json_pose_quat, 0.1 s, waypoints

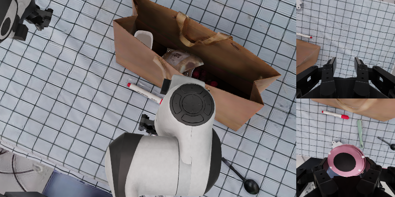R 363 -28 303, -5 5 -100, 17 -98 -6, 70. L 460 352 343, 0 0 -100, -21 98 0, 38. Camera 235 -37 1350, 17 8 -98, 41 -91 0
{"right": {"position": [0.363, -0.028, 0.303], "rotation": [0.027, -0.995, -0.089, 0.024], "gripper": 0.070}, "left": {"position": [0.460, 0.352, 0.343], "rotation": [0.001, -0.105, 0.995, 0.001], "gripper": 0.038}}

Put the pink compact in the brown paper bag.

{"right": {"position": [0.445, 0.010, 0.347], "rotation": [0.008, -1.000, -0.020, 0.019], "gripper": 0.030}, "left": {"position": [0.460, 0.351, 0.343], "rotation": [0.001, -0.098, 0.995, -0.001]}}
